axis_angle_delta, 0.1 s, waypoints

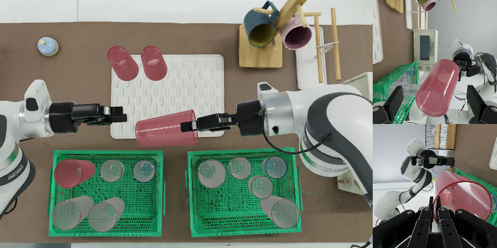R 505 -26 333, -10 97 -23, 4 -22 -97, 6. L 540 123 283, 6 -99 -13, 3 -13 99, 87. Camera 453 -16 879, 11 -2 -99, -1 -100 2

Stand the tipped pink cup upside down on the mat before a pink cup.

right position: 2.4 1.1 0.7; rotation: 0.98 0.14 -0.12 7.1; gripper: 0.0
left position: -0.9 0.6 1.8; rotation: -0.94 -0.30 0.16 6.2; gripper: 8.7
